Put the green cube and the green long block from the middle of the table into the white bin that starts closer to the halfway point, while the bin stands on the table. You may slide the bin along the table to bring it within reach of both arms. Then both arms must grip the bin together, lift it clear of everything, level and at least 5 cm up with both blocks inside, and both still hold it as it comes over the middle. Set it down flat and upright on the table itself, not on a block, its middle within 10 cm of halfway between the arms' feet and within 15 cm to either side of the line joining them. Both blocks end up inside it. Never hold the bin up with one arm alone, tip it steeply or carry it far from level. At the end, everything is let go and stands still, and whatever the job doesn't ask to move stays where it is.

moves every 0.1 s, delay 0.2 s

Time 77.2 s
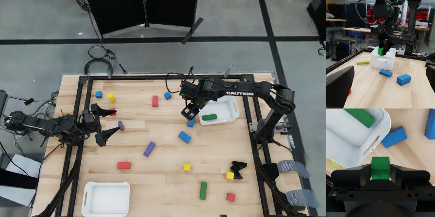C565 R539741364491598516428504430030 L448717338596499529528493404079

R528492508500510498490
R535490510499512497490
R521494506500507499490
R522495506500508499490
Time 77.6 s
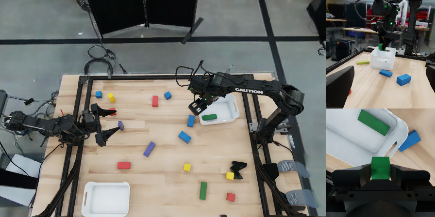C565 R547738367494599516422505438030 L448717338596499529528493404079

R530495508499512498490
R529494509499513498490
R528505508499512497490
R528516509500511497490
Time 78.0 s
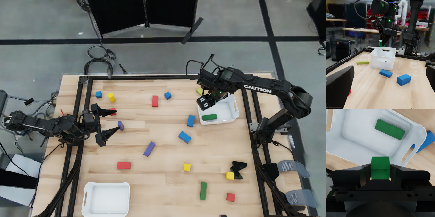C565 R558736370499599516414507450030 L448717338596499529528493404079

R521514507500508498490
R510520504500505499490
R504530503500504500490
R504538502499505499490
